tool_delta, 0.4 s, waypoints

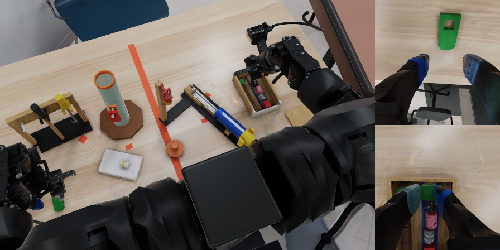R 184 752 519, -16 90 40, 93 0 37, 15. L -319 755 152, 4 99 -16, 92 3 39, 38. Camera 798, 0 91 42, 100 0 0

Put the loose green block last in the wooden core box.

R497500503500499501485 L499500500500500500501
